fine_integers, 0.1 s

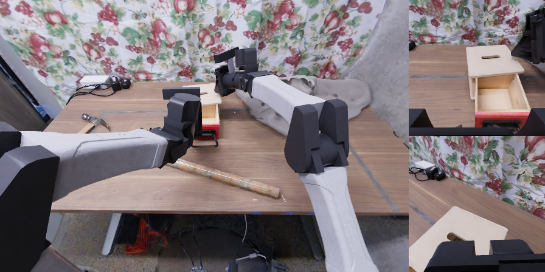R 647 -23 135, 73 56 -40, 62 -78 3, 0. L 448 80 134, 94 1 -35, 1 -100 0, 43. Camera 6 23 545, 69 1 -73, 0 -100 -1
64711,-2335,13527,-22350,-8092,-14862,0,44835,8027,13397,-25809,-207,-17827,4324

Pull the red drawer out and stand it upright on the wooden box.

64178,-2028,10476,-22606,-8187,-14064,0,44836,8027,13399,-25809,-207,-17827,4320
